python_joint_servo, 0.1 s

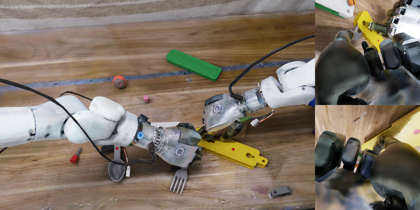R joints -1 -58 -52 -82 -54 61 6, 482 -186 24, 1 1 -100, -37 -93 -1, 0, tips -3 -155 237, -5 -159 236, 5 -144 145, 30 -140 147, 46 -147 132. L joints -35 38 116 -99 90 -13 23, 447 -97 63, 59 -35 -73, -43 -90 8, 28, tips -46 146 233, -45 184 232, -22 150 141, 1 149 140, 15 160 128. Camera 29 42 881, 57 -9 -82, -15 -99 0
right.servo_j([-0.015, -1.013, -0.912, -1.435, -0.939, 1.064, 0.101])
right.gripper.move(0.000)
right.move_thumb(-0.003, -0.155, 0.237)
right.move_index(-0.005, -0.159, 0.236)
right.move_middle(0.005, -0.144, 0.145)
right.move_ring(0.030, -0.140, 0.147)
right.move_little(0.046, -0.147, 0.132)
left.servo_j([-0.606, 0.657, 2.028, -1.736, 1.565, -0.218, 0.394])
left.gripper.move(0.028)
left.move_thumb(-0.046, 0.146, 0.233)
left.move_index(-0.045, 0.184, 0.232)
left.move_middle(-0.022, 0.150, 0.141)
left.move_ring(0.001, 0.149, 0.140)
left.move_little(0.015, 0.160, 0.128)

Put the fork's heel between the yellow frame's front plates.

right.servo_j([-0.013, -1.015, -0.923, -1.436, -0.940, 1.065, 0.103])
left.servo_j([-0.616, 0.643, 2.045, -1.762, 1.601, -0.226, 0.362])
left.gripper.move(0.027)
